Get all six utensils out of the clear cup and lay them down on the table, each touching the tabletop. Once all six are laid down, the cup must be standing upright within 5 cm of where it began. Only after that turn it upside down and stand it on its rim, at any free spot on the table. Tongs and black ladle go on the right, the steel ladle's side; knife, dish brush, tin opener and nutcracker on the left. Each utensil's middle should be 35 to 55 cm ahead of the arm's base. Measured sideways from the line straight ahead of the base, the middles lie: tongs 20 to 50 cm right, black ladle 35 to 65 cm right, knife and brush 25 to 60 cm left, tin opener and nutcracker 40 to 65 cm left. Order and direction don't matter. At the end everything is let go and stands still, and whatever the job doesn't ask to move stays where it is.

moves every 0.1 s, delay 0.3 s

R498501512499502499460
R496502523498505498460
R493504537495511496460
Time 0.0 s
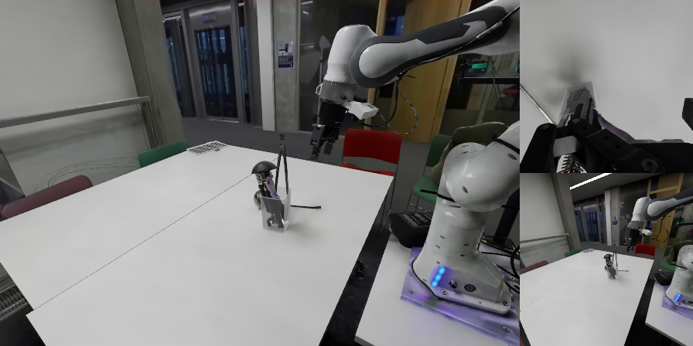C524 R541569427481598501439489422088e657494366

R488505547494515494466
R488504542494514493475
R484506543493516492484
R483507544492518490493
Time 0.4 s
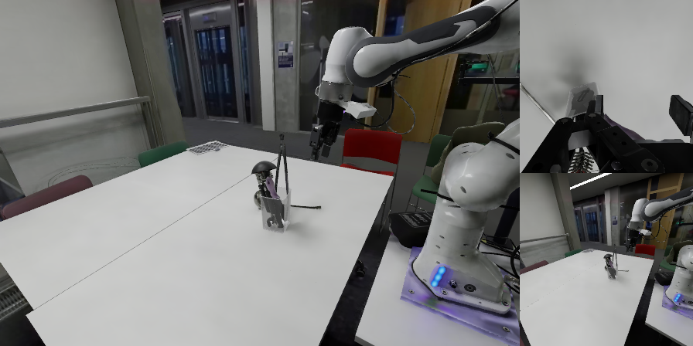C524 R541570433483598498433487427059e652492369

R486505536493515491500
R484506538492516491500
R482507539491517490500
R485505532492514491500
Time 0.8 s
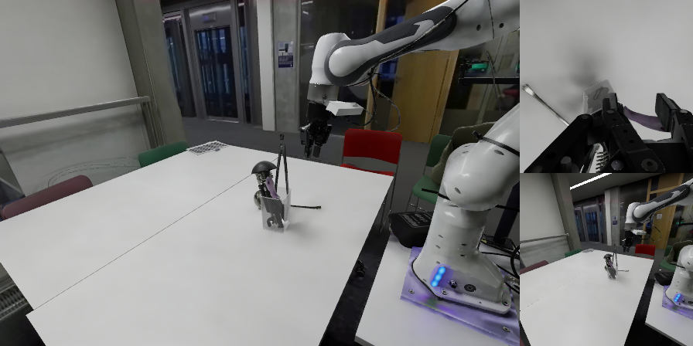C524 R536573446488599493420487441042e638487377

R481507534492516491500
R477510535491518490500
R480507528492515492500
R475510529491516492500
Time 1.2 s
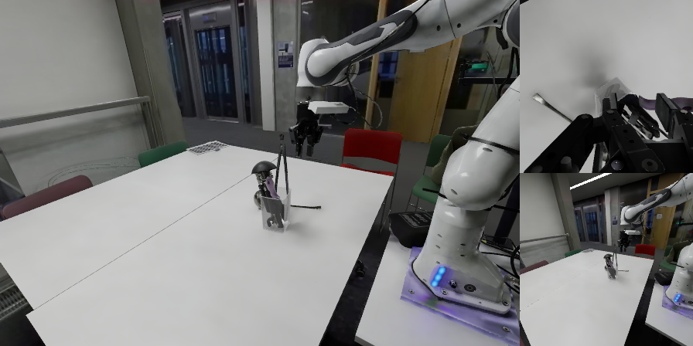C524 R532576455494599488411489455042e626485387

R471512529490518491500
R475509523491516493500
R470512521490517492500
R466514520489519492500
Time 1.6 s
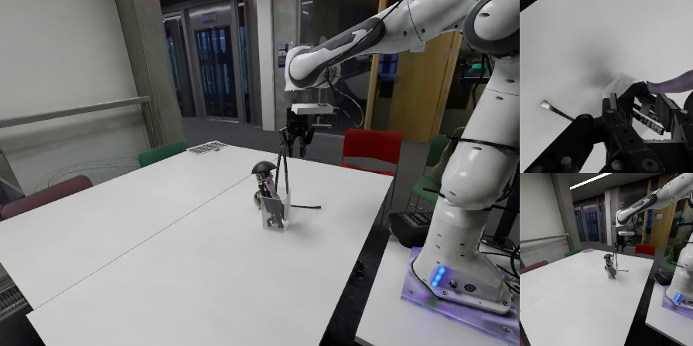C524 R527579462498599483405493469042e616486396

R470510515491515493500
R467512513491515493500
R468512509491516493500
R468511506491516493500
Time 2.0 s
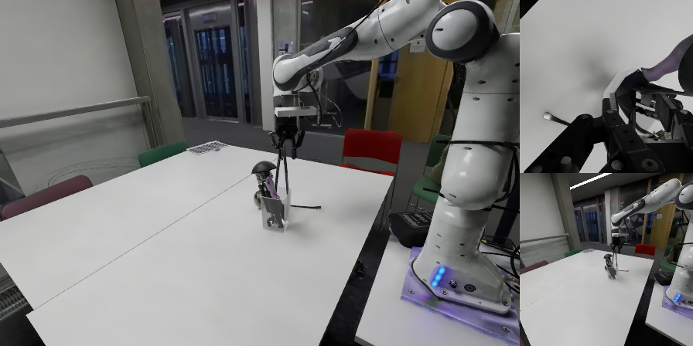C524 R519584468501597475401497485042e605490405

R476507504493511495500
R478505501494509496500
R480503499494509496500
R481502497494508496500
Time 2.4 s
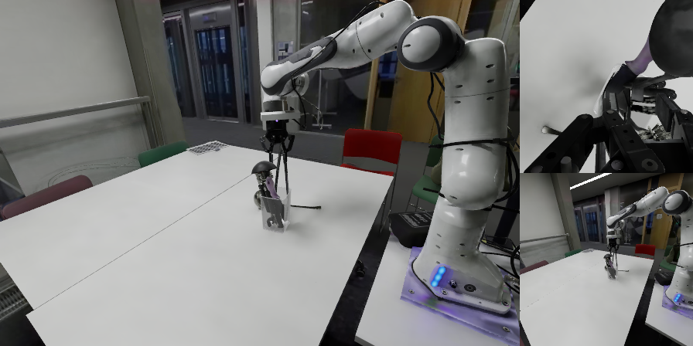C524 R511589471503595468400503499042e596495413

R483502496495507496500
R485502497495507497500
R486502497496506497500
R487501497496506497500
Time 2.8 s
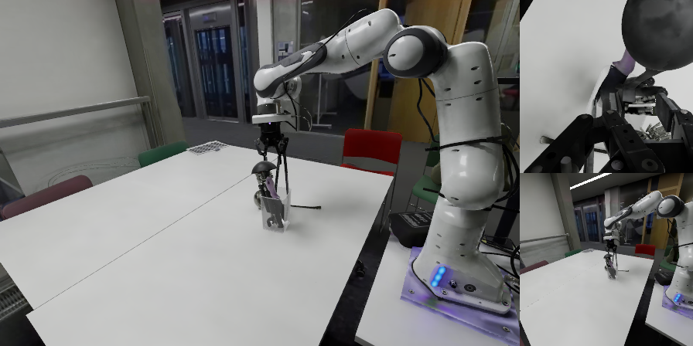C524 R506591471503594465400506506042e592498417

R488501496496506497500
R489500496496505498500
R492499497496504498500
R495498497497502499500
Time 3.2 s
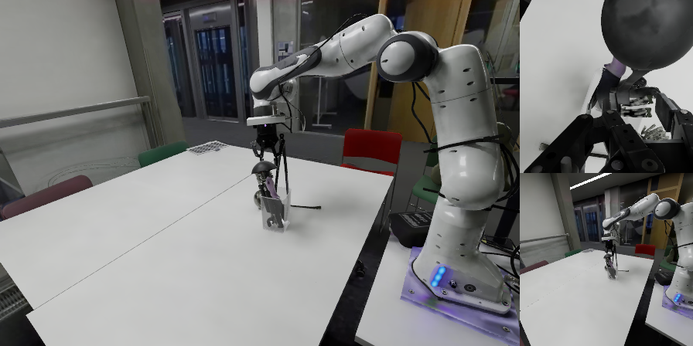C524 R503592470503593463401508511042e589500419

R496497497497502499500
R497496497498502499500
R498496497498502499500
R498497498
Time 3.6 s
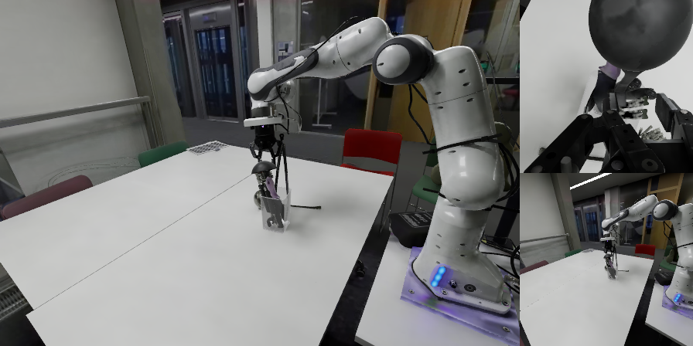C524 R502593471503593462401508512042e588501419

R498499498
R499500499
hold
hold
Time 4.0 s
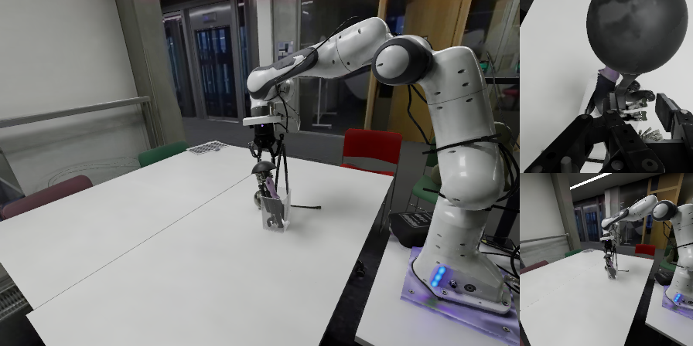C524 R502592470503592461401509514042e588501420

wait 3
R502508494500499500500
R504515489
R504517488
R504520489
R503520491
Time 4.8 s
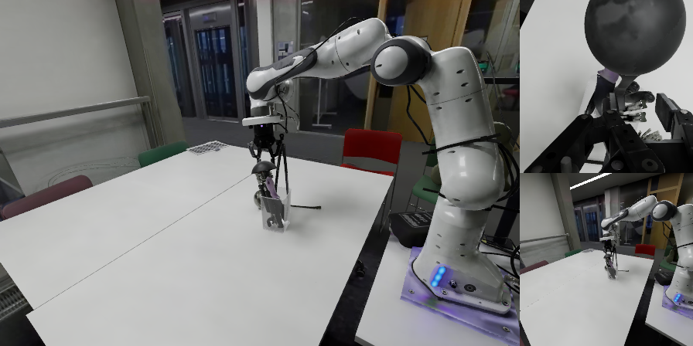C524 R502593469504592460401510513042e587502420

R502519493502499502500
R502517494502499502500
R502514495502499503500
R502513496502499503500
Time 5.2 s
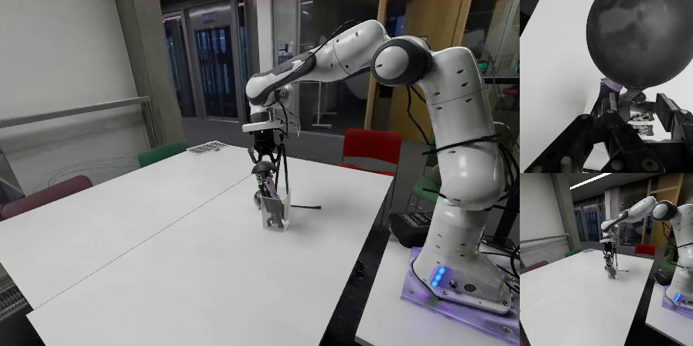C524 R503598465506591459401512513042e587502419

R502513496502499503500
R502512496502499503500
R502511496502499503500
R502508498502499503500
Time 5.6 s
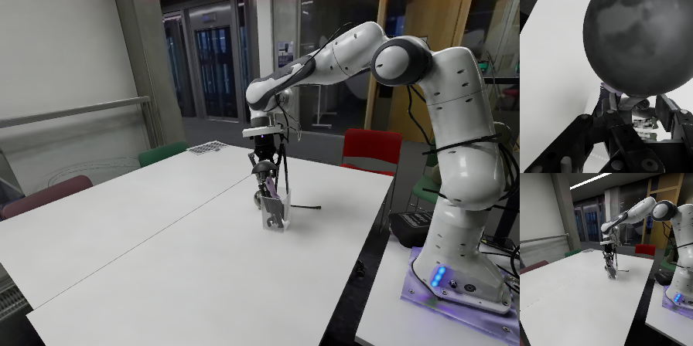C524 R503601464506591459402512513042e587502419

R502505499502499503500
R502504500502499503500
R501503500502499503500
R501503500502499503500
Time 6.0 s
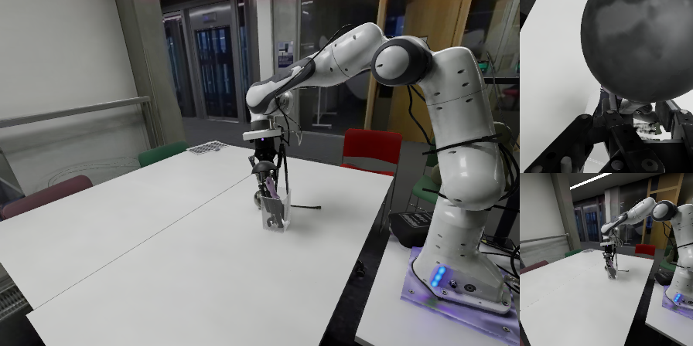C524 R503603463506591459402512513042e587502419

R502502499502499503500
R503499498
R503497498
R502497498
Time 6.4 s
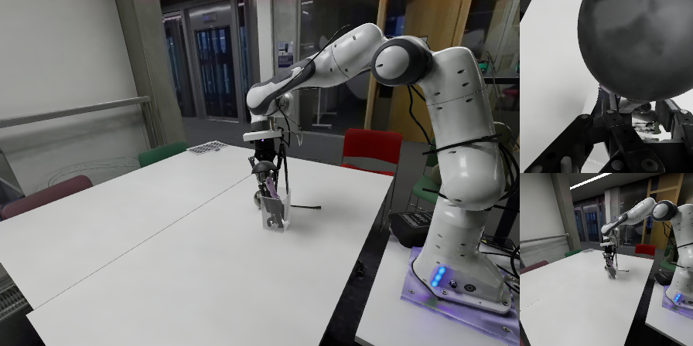C524 R503604463504592460401510512042e587501418

R501498499
hold
hold
R499502501
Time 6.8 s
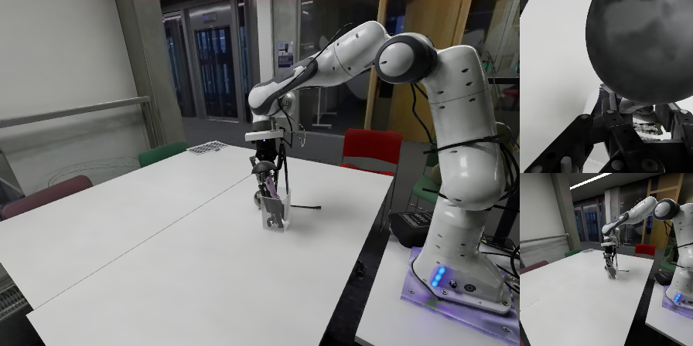C524 R503603463503592461401509512042e588500418

R499501501
R499501501
R499501501
R499501501
R499501501
R499501501
R499501501
R499501501
R499501501
R499501501
R499501501
R498501501
R498500501
R498500502
R498499502
hold
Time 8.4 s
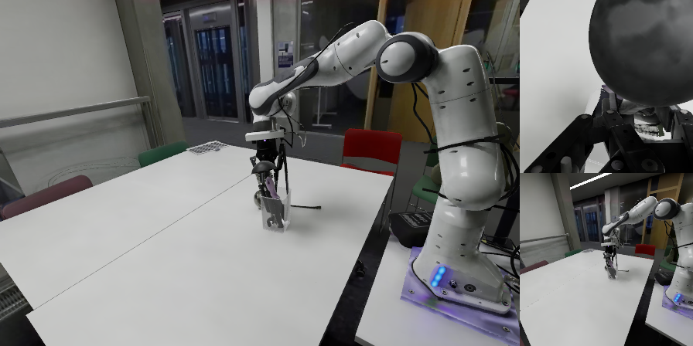C524 R503604463503592461401509512042e588500417

hold
hold
hold
hold
hold
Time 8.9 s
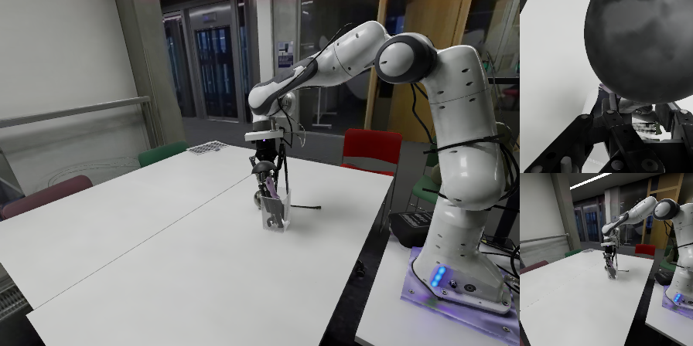C524 R503604463503592461401509512042e588500418

R500500499499500499460
R499500499499500499460
R499500499499500499461
R500499499499500499470
R501499498499500499479
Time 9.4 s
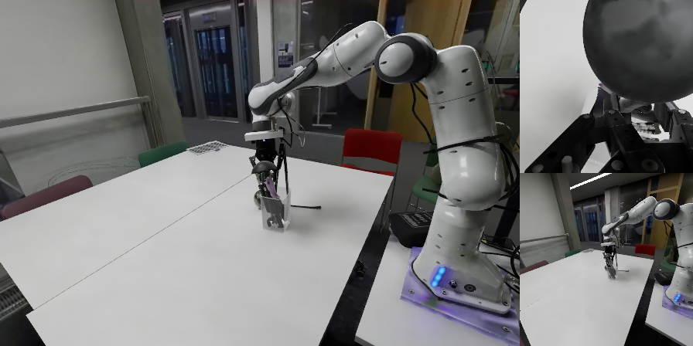C524 R503604463503592461401509512031e588501418

R500499499500500500485
R500495500500500500486
R500491500500500500486
R499479502
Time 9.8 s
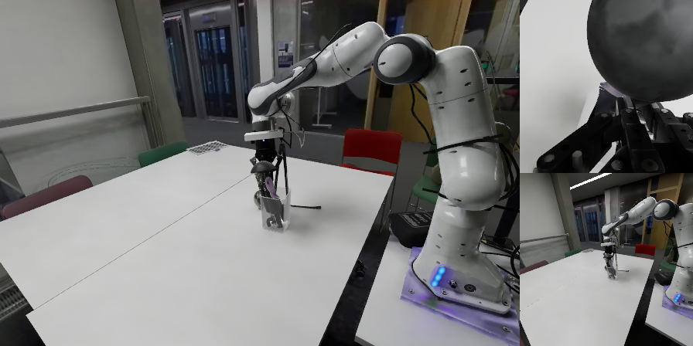C524 R503604463504592460401509512015e587501418

R500467503
R500453505
R502443507
R504435508
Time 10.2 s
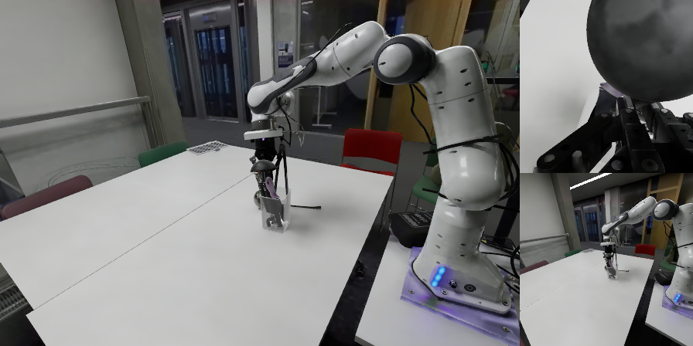C524 R502599463504591460401509511015e588501418

R506432508
R507432508
R507434508
R507436508
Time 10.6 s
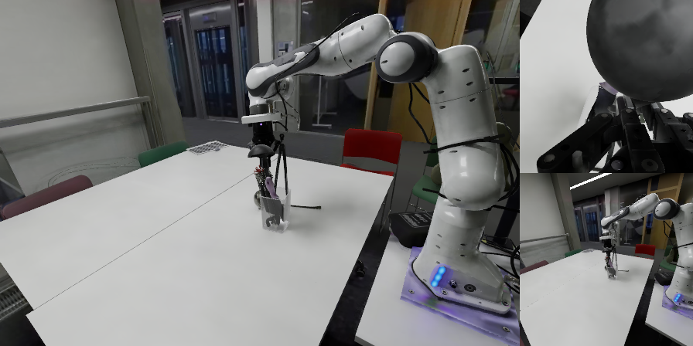C524 R501582466503591460401508511015e589500418

R506437509
R505437509
R503437511
R501458510
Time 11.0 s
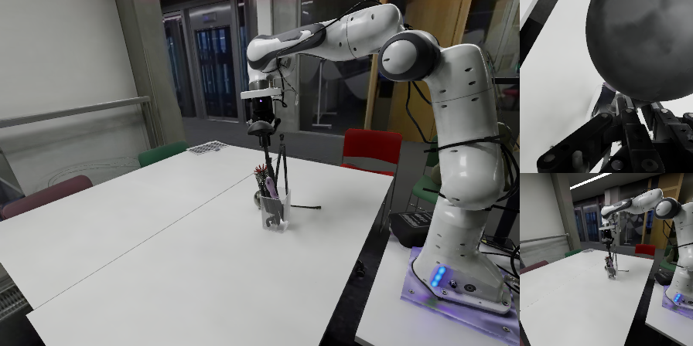C524 R502562467503591460401507510015e590499418

R499478509
R499495507
R499503505
R500503504
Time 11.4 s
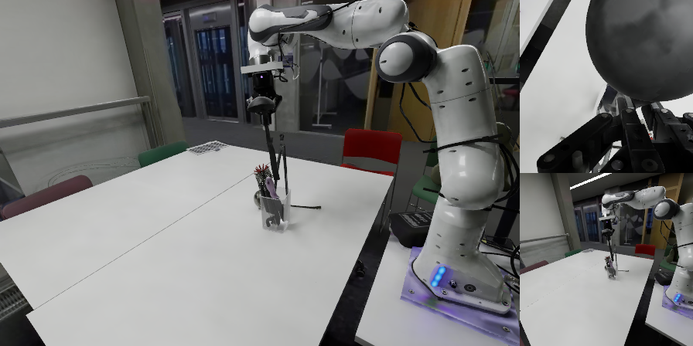C524 R502548468503592461401507510015e589501420

R502500503
R502498502
R502497502
R502498501
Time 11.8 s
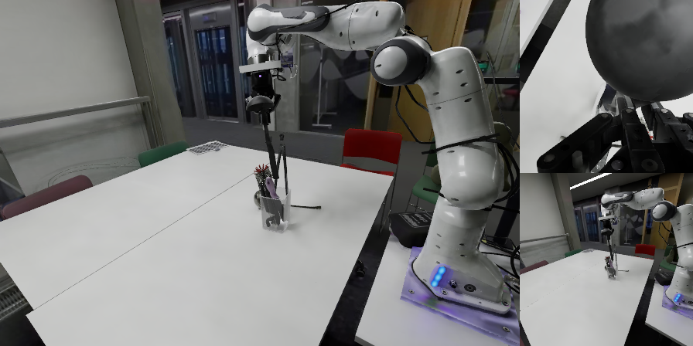C524 R502549469503592460401509511015e588502421

hold
hold
hold
hold
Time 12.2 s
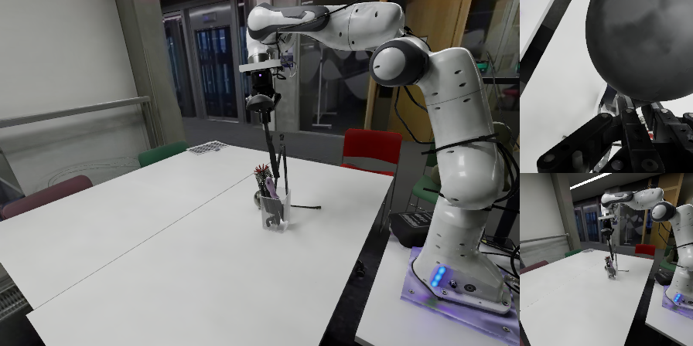C524 R502548470503592460401509512015e588502421

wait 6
R513495503
R525489506
R537484510
R546480512
R550479511
R537484506
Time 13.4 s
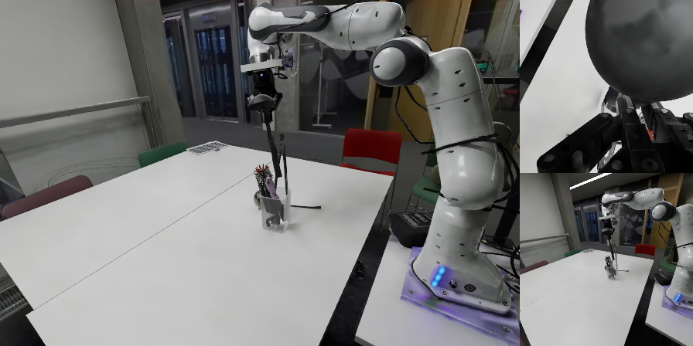C524 R506548472504592460401510513015e589501421

R537489505500497502490
R538493507501497502490
R544495511501496502490
R534495507501497502490
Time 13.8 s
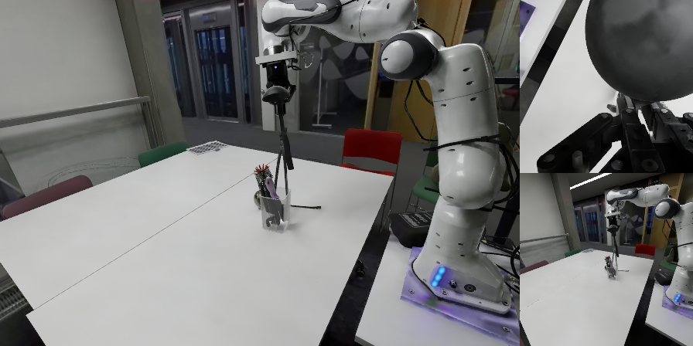C524 R518542476504592460401510514015e595498420

R536497509502496503490
R537500510503495503490
R542502514504494504490
R531502511503495504490
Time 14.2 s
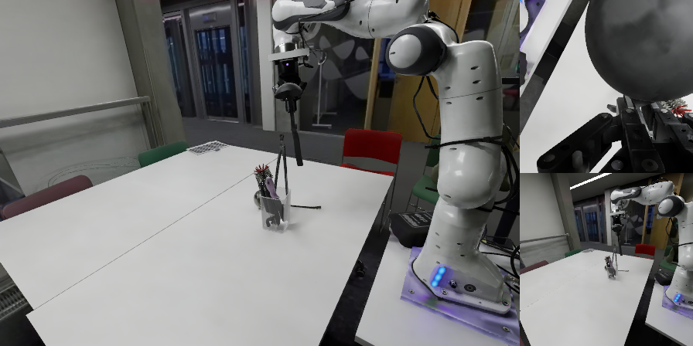C524 R530541481504592461401509512015e600495418

R530505514505493506490
R530509517508491508490
R534512520509490508490
R537515521510489509490
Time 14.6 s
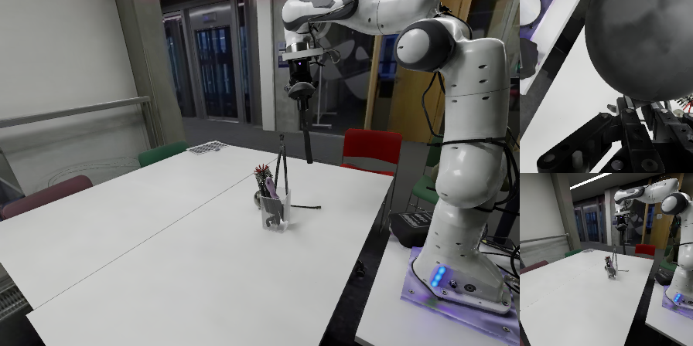C524 R541542486504593463401507507014e605493415

R538517522511488510490
R537518521512487511490
R536520520512486511490
R535521520513486511490
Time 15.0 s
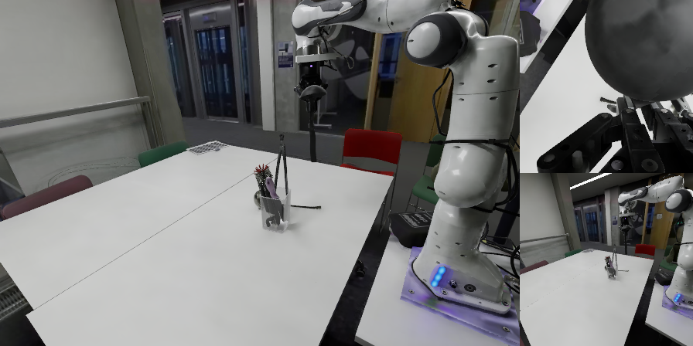C524 R551546494501596471400501498014e610490411

R533521519513486510490
R532523520513486510490
R531524520513485510490
R530524521513486510490
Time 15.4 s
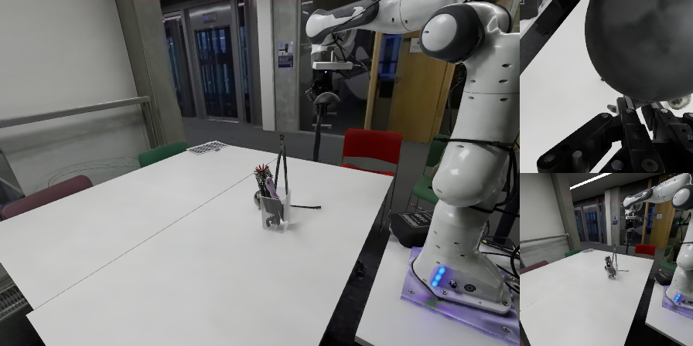C524 R561552501496598480401494487014e615488407

R530526521513486510490
R529526522514486510490
R526525521513486511490
R524526521513486511490
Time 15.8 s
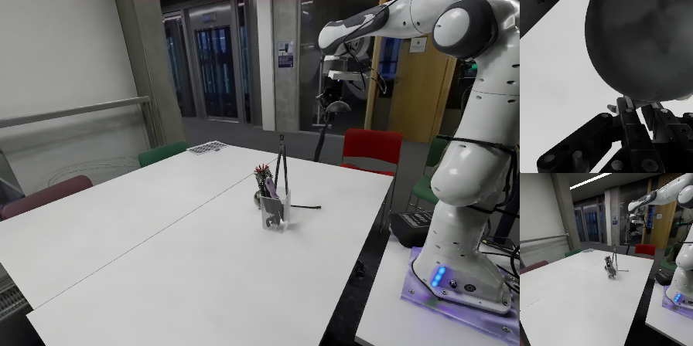C524 R570560508490599489404488474014e620487404

R522526521513486512490
R521525521513486512490
R521526522513486512490
R521526523514487511490
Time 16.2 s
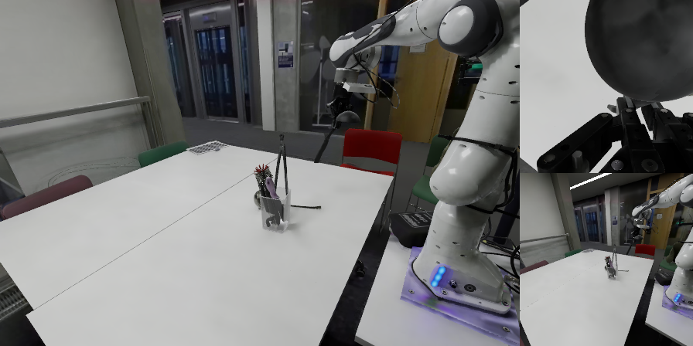C524 R581571516483598499411484458014e623486402

R520526524514487511490
R519529526514487510490
R519531528514487510490
R519531530513487509490
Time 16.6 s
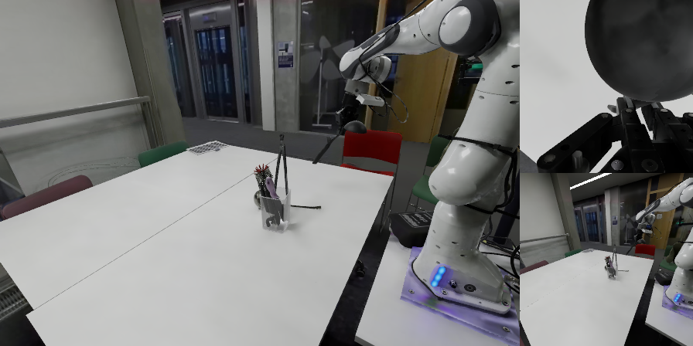C524 R588579522473596506419480445014e624486404

R520533531514488509490
R520533532514488509490
R521533532514488508490
R521534532514488507490
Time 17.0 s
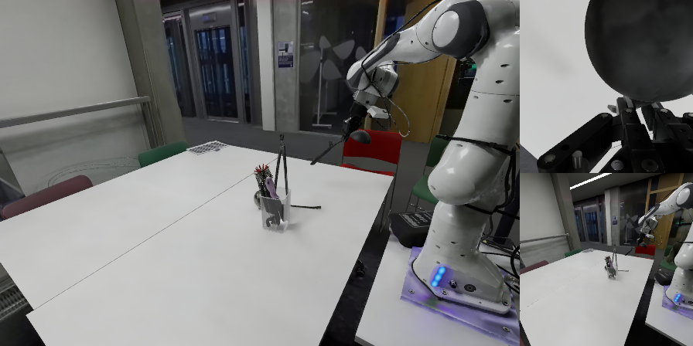C524 R593588527463592511427479435014e623487408

R521534534515488507490
R520533536515488507490
R521534537515488507490
R520535537514488507490
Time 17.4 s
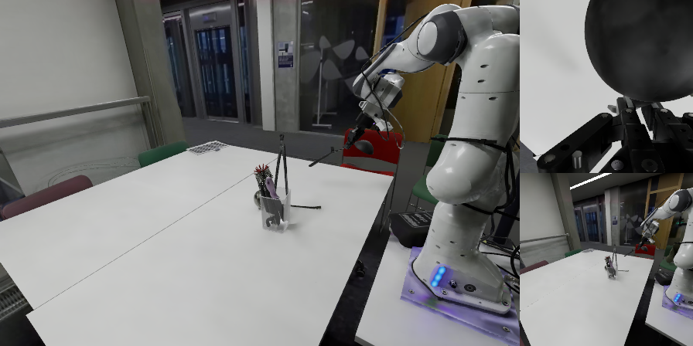C524 R600601534452586516439480423014e620491418

R518534535513487507490
R516535535513487508490
R515536535513487508490
R514536534513487509490
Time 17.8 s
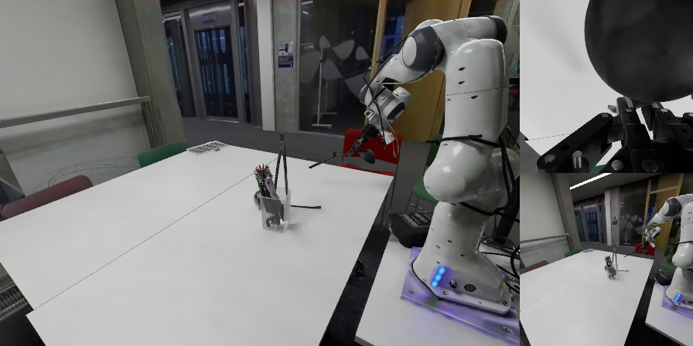C524 R606612541444580519450486415014e619497430

R514537534512488508490
R514538534512489508490
R513539534511490507490
R511538532510492506490
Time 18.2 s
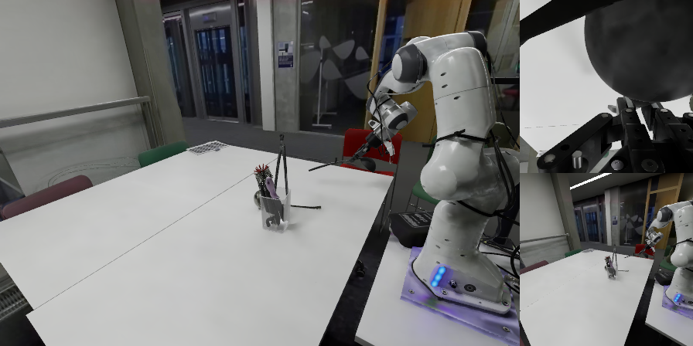C524 R610622546436575520461490409014e621504441

R509535529509494505490
R507530526507495504490
R505524523506496504490
R503513519506498503490
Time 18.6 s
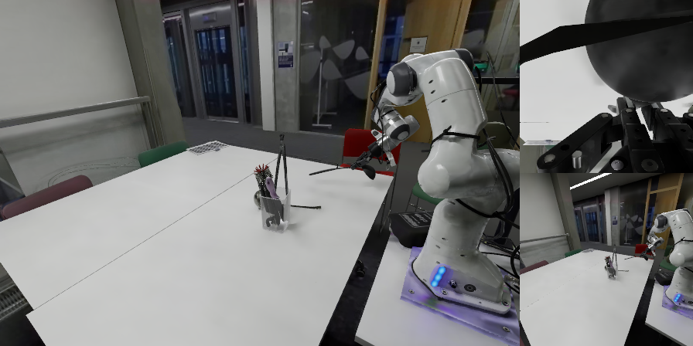C524 R614634552431570519469495405014e624515451

R502509517505499503490
R501507514505499502490
R501507513504499502490
R501507512504500502490
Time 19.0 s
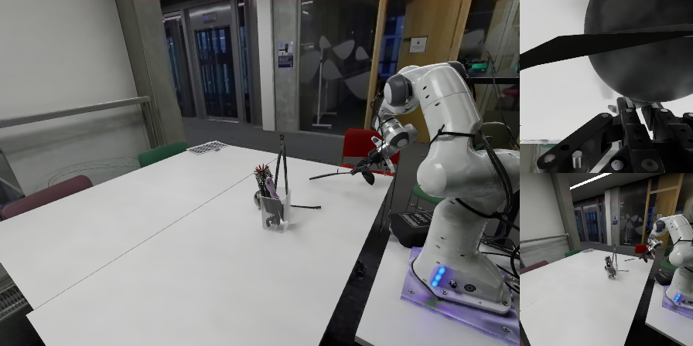C524 R616642555429568518472497404014e626522457

R501507511504500502490
R502507510504500502490
R502507510504500502490
R502506510504500502490
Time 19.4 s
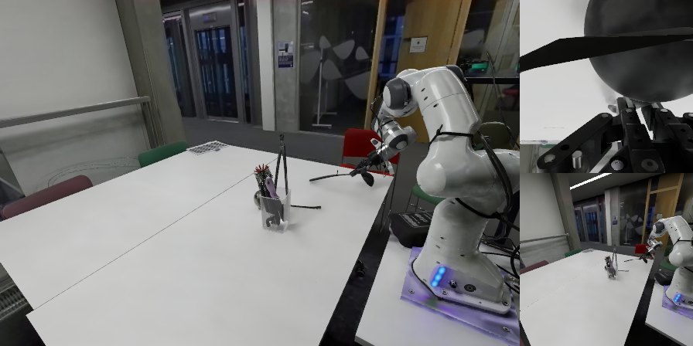C524 R616645556429568518473497404014e626524458

R501504510504500502490
R501502509504500502490
R501500509503500502490
R501500508503500502490
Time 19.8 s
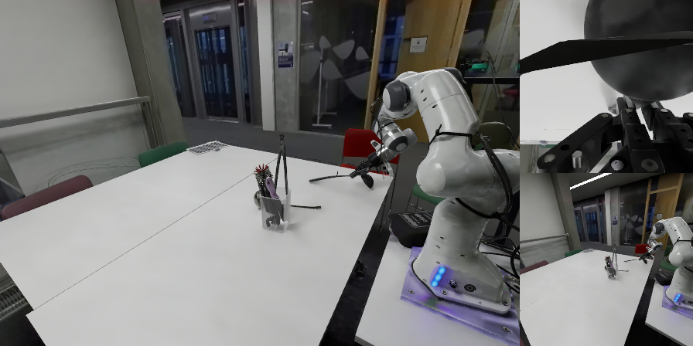C524 R616646556429568518473497404014e627526459

R501500508503500502490
R501500508503501501490
R501500507503501501490
R501501505
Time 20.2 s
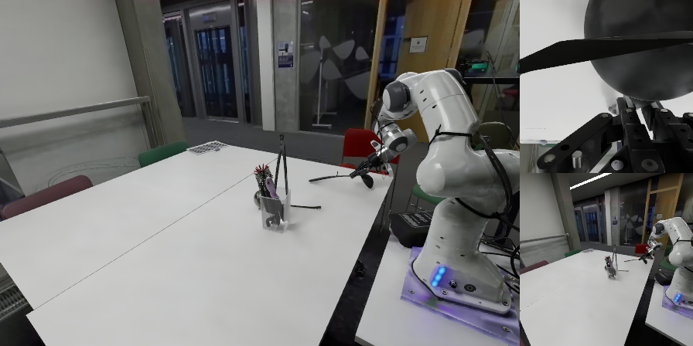C524 R616646557428567519473498404014e627526459

R501501503
hold
hold
hold
